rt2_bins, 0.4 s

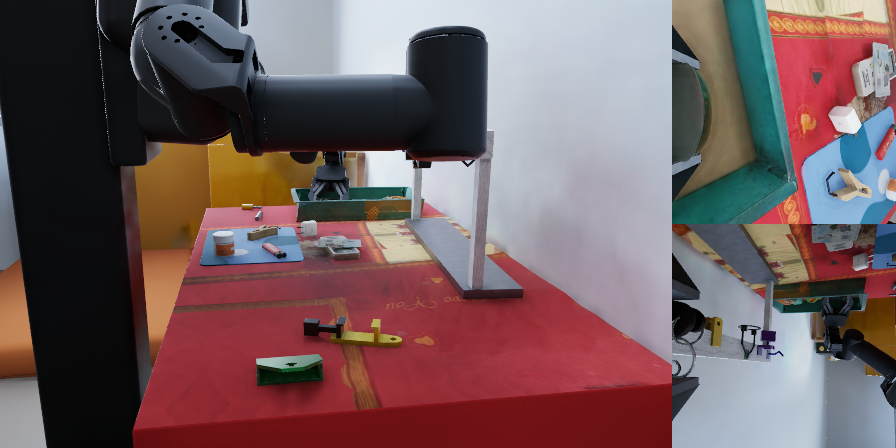R 330 -241 261, 24 96 -13, 1 13 99, 57. L 267 351 19, -21 -70 -68, -96 27 2, 63. Camera 73 -1070 334, 15 96 -24, 99 -15 0

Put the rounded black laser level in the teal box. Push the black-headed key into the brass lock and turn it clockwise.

0 128 128 128 128 128 128 214 128 128 128 128 128 128 74
